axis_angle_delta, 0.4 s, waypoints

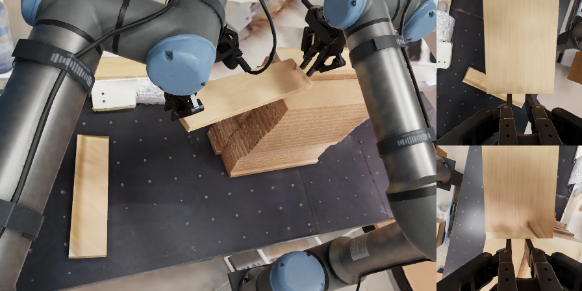R 439 -384 453, -1 5 -100, 95 30 0, 20. L 324 -9 448, 3 -10 -99, -95 -30 1, 20. Camera -100 216 1007, 47 -41 -78, -27 -91 32

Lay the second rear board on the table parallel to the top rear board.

right position: 4.9 9.7 -7.4; rotation: 0.03 0.00 1.00 17.2; gripper: 2.0
left position: -5.1 4.3 -7.0; rotation: -0.04 -0.03 1.00 17.1; gripper: 2.0
